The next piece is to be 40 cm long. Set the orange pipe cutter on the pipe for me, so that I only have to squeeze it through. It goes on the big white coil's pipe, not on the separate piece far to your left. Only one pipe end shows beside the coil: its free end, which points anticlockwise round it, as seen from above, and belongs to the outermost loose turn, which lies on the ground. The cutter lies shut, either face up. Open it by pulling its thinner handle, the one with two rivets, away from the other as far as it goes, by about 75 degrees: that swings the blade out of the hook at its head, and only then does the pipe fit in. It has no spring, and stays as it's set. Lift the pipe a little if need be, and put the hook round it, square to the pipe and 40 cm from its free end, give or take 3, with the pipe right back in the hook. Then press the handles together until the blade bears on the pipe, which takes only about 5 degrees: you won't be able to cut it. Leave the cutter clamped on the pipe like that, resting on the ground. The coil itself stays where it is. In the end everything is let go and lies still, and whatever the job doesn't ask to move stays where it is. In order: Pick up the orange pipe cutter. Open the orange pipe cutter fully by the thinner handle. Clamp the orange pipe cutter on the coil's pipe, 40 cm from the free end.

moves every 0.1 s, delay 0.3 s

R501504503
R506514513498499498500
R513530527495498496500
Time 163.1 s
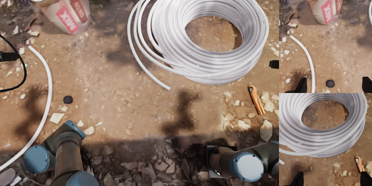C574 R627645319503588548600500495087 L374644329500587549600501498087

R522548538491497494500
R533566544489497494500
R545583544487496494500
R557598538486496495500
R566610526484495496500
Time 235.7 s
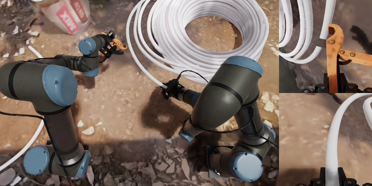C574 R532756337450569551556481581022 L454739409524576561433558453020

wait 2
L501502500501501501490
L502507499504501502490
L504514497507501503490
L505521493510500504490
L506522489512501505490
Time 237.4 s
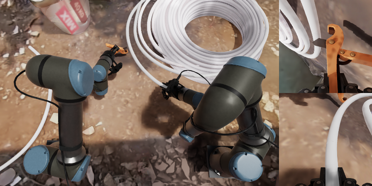C574 R532756337449569551556481581022 L457749400517556581426562473020

hold
hold
hold
hold
L504503502500500499490
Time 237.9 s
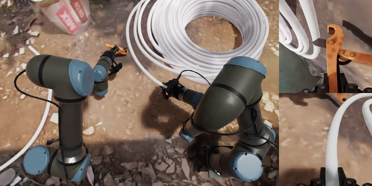C574 R532756337449569551556481581022 L457750400517556581426561473020

L507505503500500498490
L509506504500500497490
L508504503501500497490
L507504503
L506504503501500498490
L506504503500500498490
L505502503
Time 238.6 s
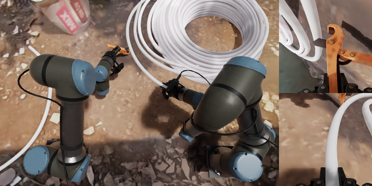C574 R532756337449569551556481581022 L460753401519555581428564473020

L505501503501500497490
L505501502501500497490
L505501502502500496490
L504500502501500497490
L504500502501500497490
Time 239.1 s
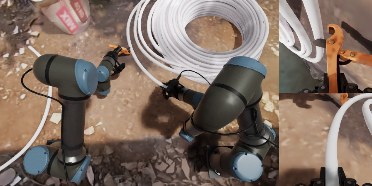C574 R532756337449569551556481581022 L462754402521554581430567473020

L504499503501500497490
L503500502501500497490
L503500502
L504498502502500496490
L506495503503500492490
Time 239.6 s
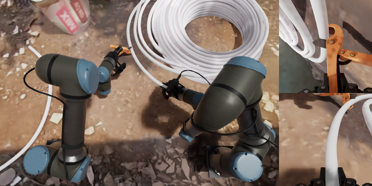C574 R532756337449569551556481581022 L464754403523552582433570474020

L504494502504500491490
L500495502503500493490
L499497501502500497490
hold
hold
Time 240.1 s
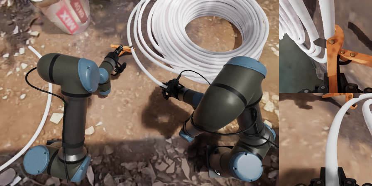C574 R532756337449569551556481581022 L466753403528546584441577477020

hold
R500501500
R500502501 L500500500
R500503501
R500504501 L501501500
R501504500
R501504500
R501504500 L500501500
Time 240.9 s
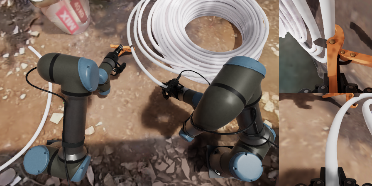C574 R532756337449569551556481581022 L465753403528546584441578478020

R500504500 L500502500
R500504500
R500504500
R500504500 L500501500
R500504500 L501502500
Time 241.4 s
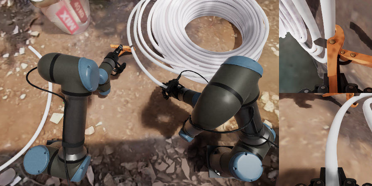C574 R532758337449569551556481581022 L466753403529546584441578478020

R501504501
R501504501
R501504501
R500504500 L500501500
R500504500
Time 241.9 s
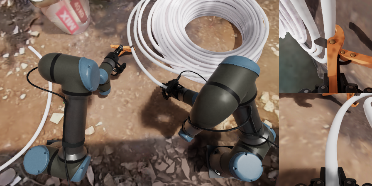C574 R532759337449569551556481581022 L466754403529546584441578478020

R500503500 L500502500
R500503500
R500504500
R500504500 L500501500
R501504500 L501501500
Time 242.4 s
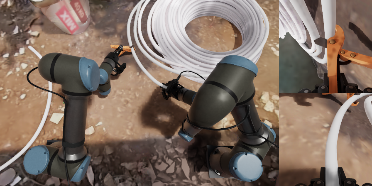C574 R532760337449569551556481581022 L466754403529546584441578478020

R501503500
R501504501 L501501501
R500504501
R500504500 L501502500
R500504500
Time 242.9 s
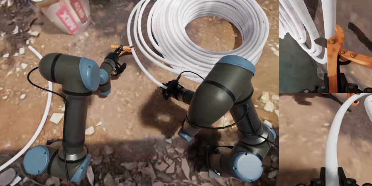C574 R532761337449569551556481581022 L466754403528546584441578478020

R500504500
R500504500 L501502500
R500503500
R500503501 L501502500
R500503501
